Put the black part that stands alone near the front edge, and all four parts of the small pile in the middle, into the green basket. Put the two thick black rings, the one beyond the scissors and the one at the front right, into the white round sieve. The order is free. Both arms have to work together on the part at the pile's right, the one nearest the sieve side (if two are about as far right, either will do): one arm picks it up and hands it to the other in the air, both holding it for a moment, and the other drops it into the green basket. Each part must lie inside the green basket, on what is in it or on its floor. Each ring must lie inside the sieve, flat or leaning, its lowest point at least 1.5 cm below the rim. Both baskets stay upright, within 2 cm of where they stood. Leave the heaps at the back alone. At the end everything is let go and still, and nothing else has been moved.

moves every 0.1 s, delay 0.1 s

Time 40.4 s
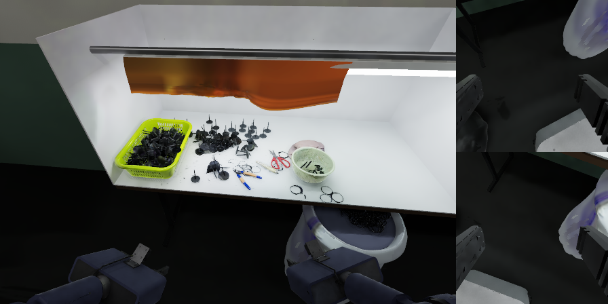C541 R542638308480577561595499531059e572641202 L454635305527578556590499456059e415642208 E500540

B519500500
B519500500
B519500500
B520500500
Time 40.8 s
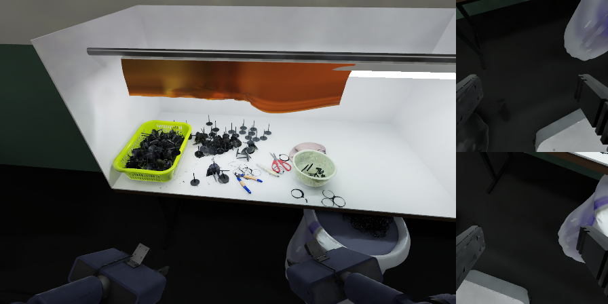C540 R544636313479577561594499533059e577639207 L457633307526578556591499458059e419640210 E500540

B520500500
B520500500
B519500500
B519500500
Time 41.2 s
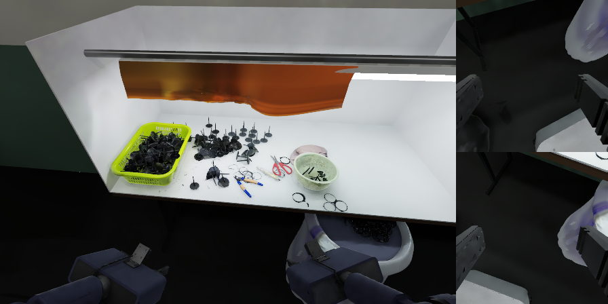C541 R545636309480577561595499532059e576639203 L457633305527578556590499457059e419640208 E500540

B519500500
B519500500
B520500500
B520500500
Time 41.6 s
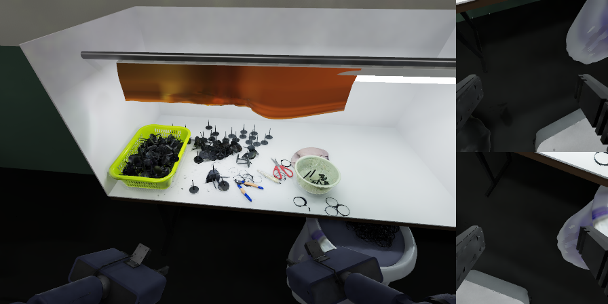C541 R544638310480577561595499532059e576641204 L457635306527578556591499458059e419641209 E500540

B520500500
B519500500
B519500500
B519500500
